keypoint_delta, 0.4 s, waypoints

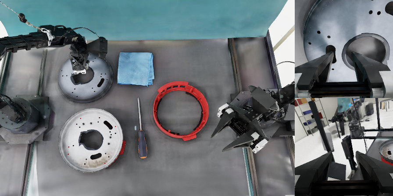R 205 653 110, -83 -4 -56, -55 26 80, 40. L -265 920 488, 0 100 0, 6 0 -100, 31. Camera 958, 1 94 34, 100 -1 0

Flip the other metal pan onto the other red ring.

R499500500501501499501500500 L500505499499501506500501497
